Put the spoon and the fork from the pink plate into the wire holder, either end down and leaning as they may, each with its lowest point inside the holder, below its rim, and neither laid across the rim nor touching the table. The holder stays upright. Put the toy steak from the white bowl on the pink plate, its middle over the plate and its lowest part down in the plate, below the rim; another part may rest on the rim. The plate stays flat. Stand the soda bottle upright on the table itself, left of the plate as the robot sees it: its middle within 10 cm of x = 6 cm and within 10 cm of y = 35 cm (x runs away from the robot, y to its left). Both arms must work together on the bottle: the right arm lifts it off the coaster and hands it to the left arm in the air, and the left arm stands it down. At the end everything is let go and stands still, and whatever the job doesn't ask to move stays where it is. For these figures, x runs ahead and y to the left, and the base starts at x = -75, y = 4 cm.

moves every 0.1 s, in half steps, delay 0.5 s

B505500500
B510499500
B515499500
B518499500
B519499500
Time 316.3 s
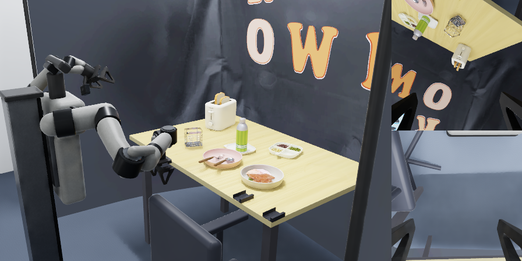C520 R464687616500600500443500582089e450629532 L399608701565561545425540553089e303636679

B519499500
B519498500
B519498500
B519498500
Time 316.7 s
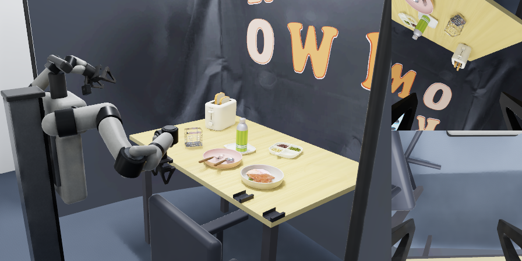C520 R465687617500600500443500582089e451629533 L401608702565561545425540553089e304636680

B519498500
B519498500
B519498500
B520498500
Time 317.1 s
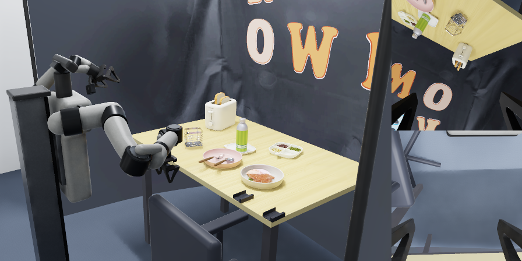C520 R470687620500600500443500582089e456629536 L405608705565561545425540553089e309636683

B520498500
B520498500
B519498500
B519498500
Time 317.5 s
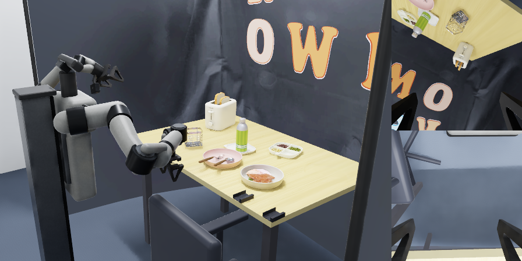C520 R474687622500600500443500582089e459629539 L409608707565561545425540553089e312636685

B519499500
B519499500
B519499500
B519498500
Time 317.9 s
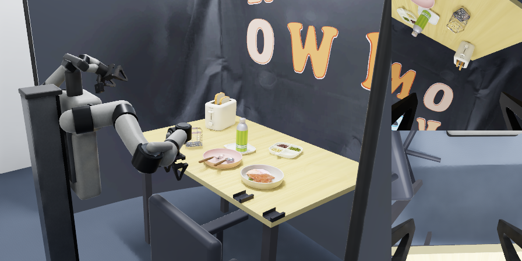C520 R478687625500600500443500582089e463629541 L413608710565561545425540553089e317636688

B519498500
B519498500
B519498500
B519498500
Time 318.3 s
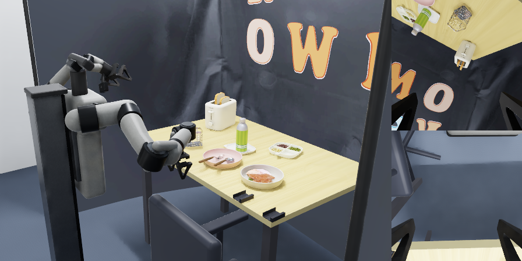C520 R482687628500600500443500582089e468629544 L417608713565561545425540553089e321636690

B519498500
B519498500
B519498500
B520498500
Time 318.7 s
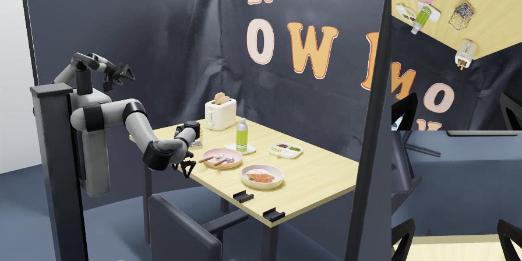C520 R486687631500600500443500582089e472629547 L422608716565561545425540553089e325636693

B520498500
B520498500
B519498500
B519498500
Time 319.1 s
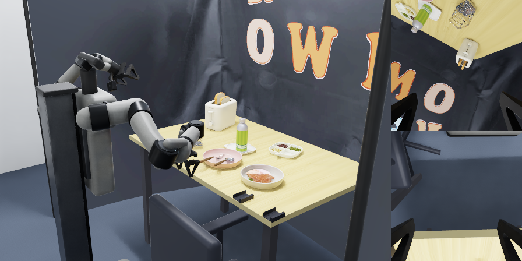C520 R490687633500600500443500582089e476629549 L425608718565561545425540553089e329636696

B519499500
B519499500
B519499500
B519498501
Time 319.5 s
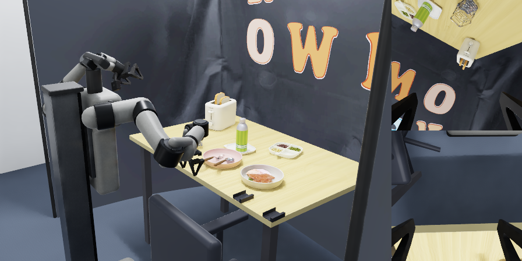C520 R495687636500600500443500582089e480629552 L430608721565561545425540553089e334636699

B519498500
B519498500
B519498500
B519498500
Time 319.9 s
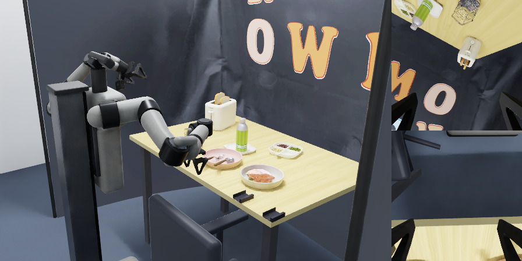C520 R498687638500600500443500582089e484629555 L434608723565561545425540553089e337636701

B519498500
B519498500
B520498500
B520498500
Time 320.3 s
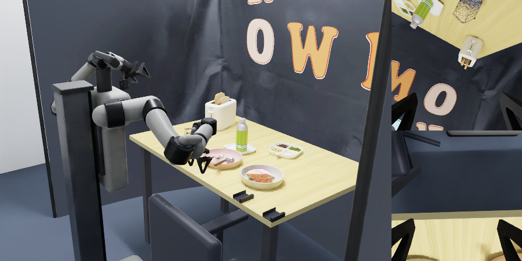C520 R502687641500600500443500582089e488629557 L438608726565561545425540553089e341636704

B520498500
B519498500
B519498500
B519498500
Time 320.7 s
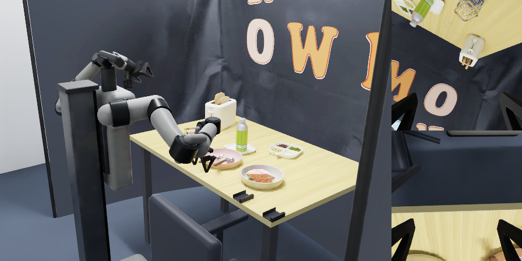C520 R506687643500600500443500582089e492629560 L442608729565561545425540553089e345636706

B519498500
B519499500
B519499500
B519499500
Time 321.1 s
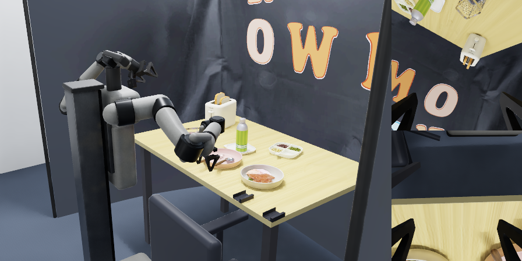C520 R511687646500600500443500582089e496629562 L446608731565561545425540553089e350636709

B519498500
B519498500
B519498500
B519498500
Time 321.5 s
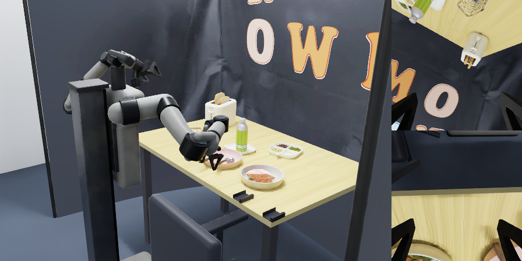C520 R515687649500600500443500582089e500629565 L450608734565561545425540553089e354636711

B519498500
B519498500
B520498500
B520498500
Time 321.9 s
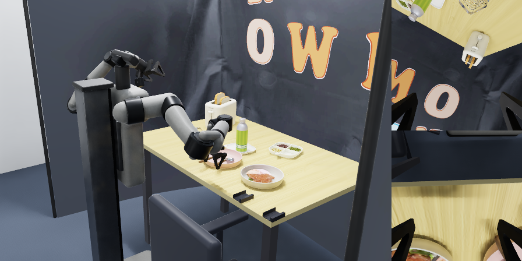C520 R519687651500600500443500582089e505629568 L454608737565561545425540553089e358636714

B520498500
B519498500
B519498500
B519498500
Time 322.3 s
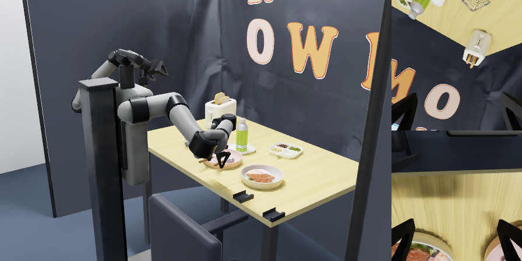C520 R523687654500600500443500582089e509629570 L458608739565561545425540553089e362636717

B519498500
B519499500
B519499500
B519498500
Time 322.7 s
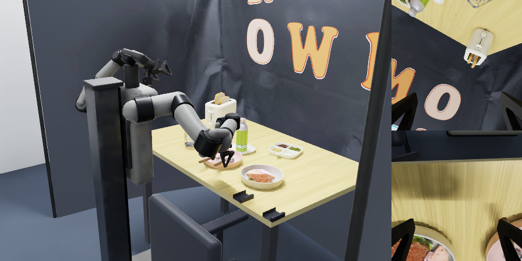C520 R527687657500600500443500582089e513629573 L463608742565561545425540553089e366636719

B519498500
B519498500
B519498500
B519498500
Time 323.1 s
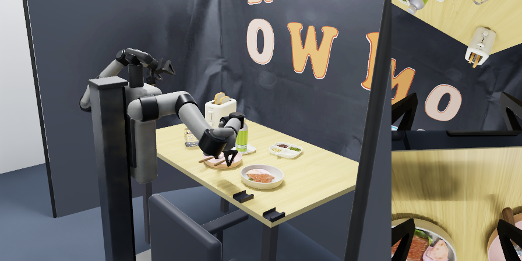C520 R531687659500600500443500582089e517629576 L467608744565561545425540553089e370636722

B519498500
B520498500
B520498500
B515499500
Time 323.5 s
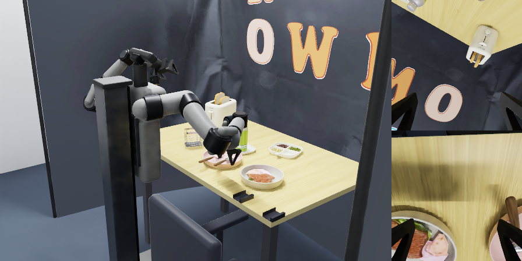C520 R535687662500600500443500582089e521629578 L471608747565561545425540553089e374636725

B509499500
hold
hold
hold
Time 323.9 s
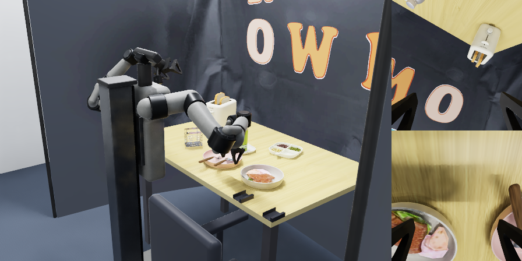C520 R540687664500600500443500582089e525629581 L475608750565561545425540553089e378636727

hold
R513500499
R523498499502498501500
R532496500e513474509
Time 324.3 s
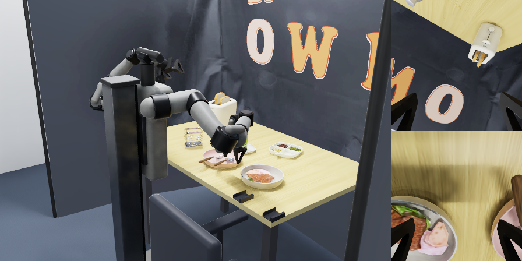C520 R542687666500600500443500582089e527629582 L477608751565561545425540553089e380636729

R526494501503496502500e515466510
R536490498
R540492496500496497500
R527498500
R522498503e511478513
R525494503502496501500e512472511
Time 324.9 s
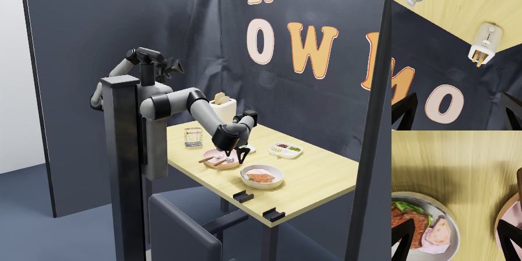C520 R545687666498600502443497582089e529627583 L477608751565561545425540553089e380636729

R537488499
R539490501502498497500
R529496504504496501500
R530496502e510490514
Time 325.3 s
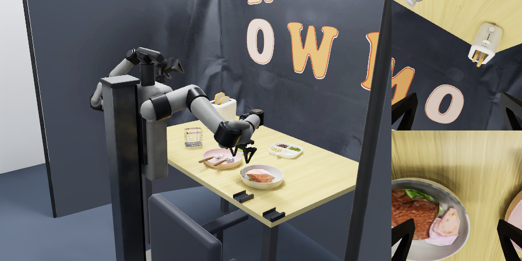C520 R552686665498600501441498581089e530625585 L477608751565561545425540553089e380636729

R527494504e510484514
R525492503501496498500
R527496504502494501500
R529496501
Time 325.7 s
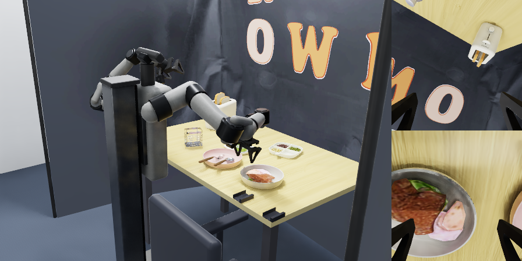C520 R557686664498600502439497580089e532622588 L477608751565561545425540553089e380636729

R528496502503496500500
R528496502
R525496503502496501500e511490520
R527492504e511484520
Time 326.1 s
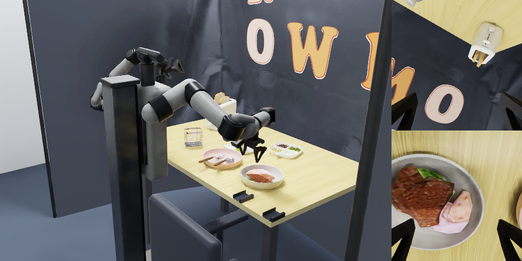C520 R563685664497600503438496579089e534620590 L477608751565561545425540553089e380636729

R517494504
R514496505
R513500502502496501500
R517500500
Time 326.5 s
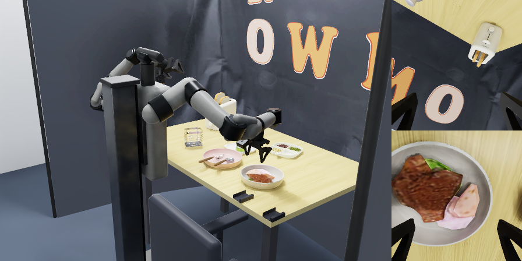C520 R568685664496600504437494577089e535621594 L477608751565561545425540553089e380636729

R515498503
R515496503
R515496503503498500500
R513498502
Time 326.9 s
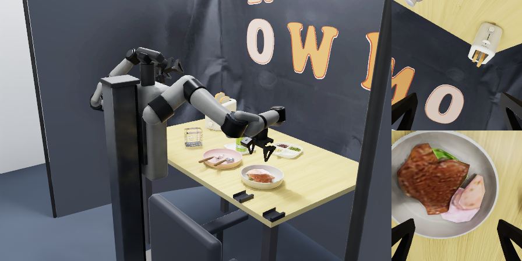C520 R572684664496600504436494577089e537620596 L477608751565561545425540553089e380636729

R512498504e505488511
R510498503e506484512
R512494504500498500500
R510496503
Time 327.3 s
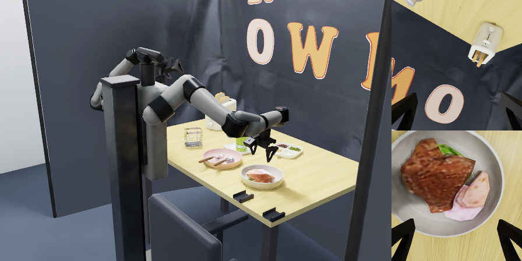C520 R575684663495600505435493576089e538620598 L477608751565561545425540553089e380636729

R508500503
R509500501
R510500503501496498500
R509498501
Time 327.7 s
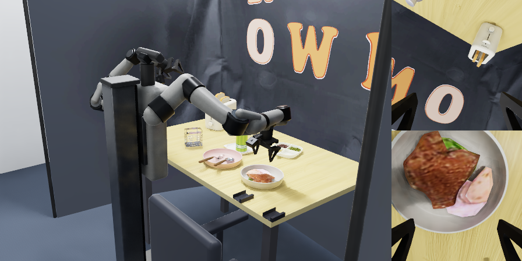C520 R577683664495600506435492576089e538619600 L477608751565561545425540553089e380636729

R509498504e503490510
R507502500e505488511
R506496502
R502498504
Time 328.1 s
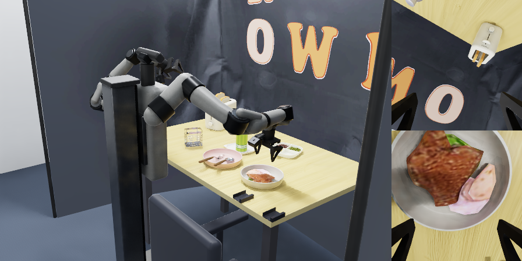C520 R579683663495600505434492575089e539619602 L477608751565561545425540553089e380636729

hold
hold
hold
hold
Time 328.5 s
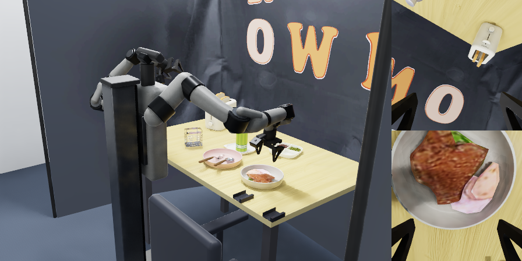C520 R581683663495600506433492574089e540618603 L477608751565561545425540553089e380636729

hold
Le500500500
L502502504e502502501
L503502510497498498500e502502504
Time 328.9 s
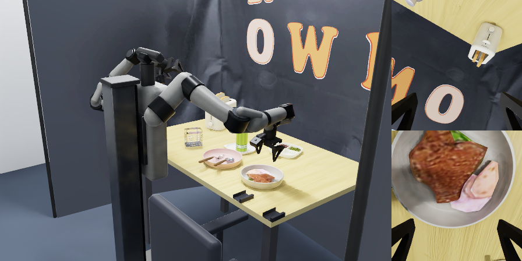C520 R580683664495600506433492574089e540618603 L477608751565561545425540553089e381636729

L504502515494496498500e504504505
L506502519492496497500e507504507
L507500525492496494500e509506509
L508500527492494494500e509508509
L509502529489494495500e512508511
L511502532487494494500e512508514
L513504536486492492500e514508515
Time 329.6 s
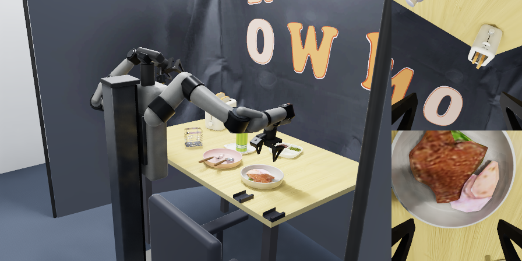C520 R580683664495600506433492574089e540618603 L478609753565563543425542551089e381637730

L516504536486492492500e516510516
L519506535484492491500e517510517
L522506535483494493500e519510518
L526508533483494493500e522508521
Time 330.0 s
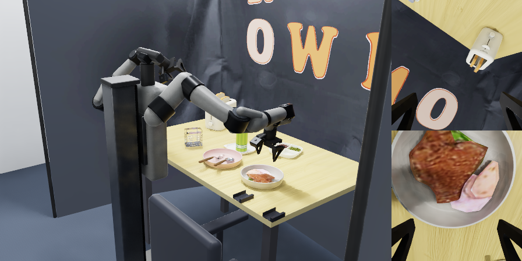C520 R581683664495600506433492574089e540618603 L480610758565564540425547546089e383638732

L530508531483494493500e524508522
L534512529483496493500e527508521
L539512525482496495500e528508522
L544512521480496493500e530506524
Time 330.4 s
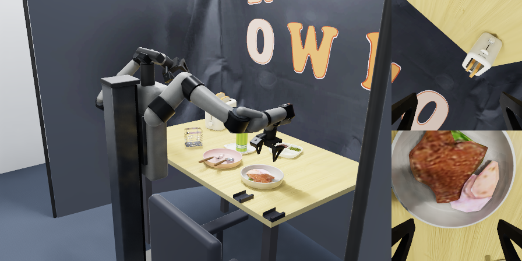C520 R580683664495600506433492574089e540618603 L485613765566567535425556535089e387639736

L546512518482498495500e533506523
L549514510483500496500e535504523
L554514504483500496500e537502524
L558514497482500497500e537500524
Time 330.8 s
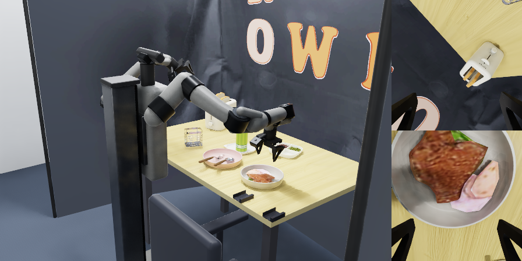C520 R581683664495600506433492574089e540618603 L491617771567569528425561526089e392640740

L562514488483502500500e541498524
L563512481486504500500e543496523
L563512473487506501500e542494520
L564514465486506502500e544492521
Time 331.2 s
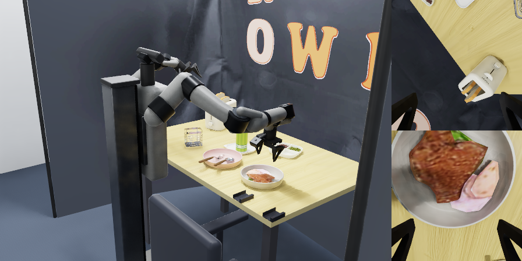C520 R581683664495600506433492574089e540618603 L501622773567572518426565517089e398641745

L564512457489506502500e545488520
L563512449492508504500e546486518
L560514440494510505500e547484516
L556512434495510507500e546482515
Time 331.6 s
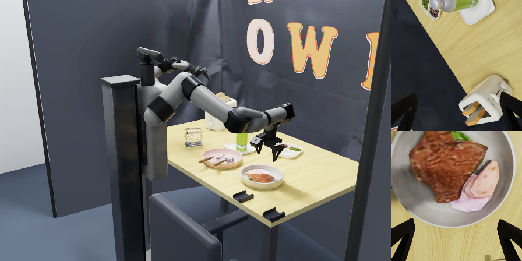C520 R581683664495600506433492574089e540618603 L513627769566575507425565511089e406640749

L552514429497510508500e547478514
L547514423499510509500e546476511
L541516421500510507500e543476508
L533518418504512508500e541474507
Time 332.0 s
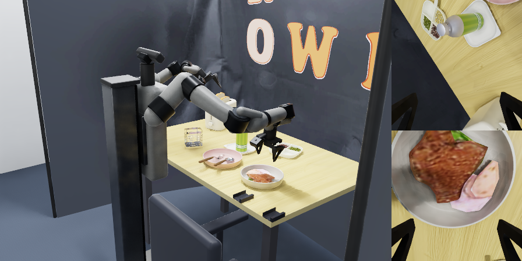C520 R581683664495600506433492574089e540618603 L527634757561579495422561511089e416638753

L525522417506512509500e540472506
L517522417506512509500e539470503
L511524419509514509500e538470502
L502526421510514510500e536468501
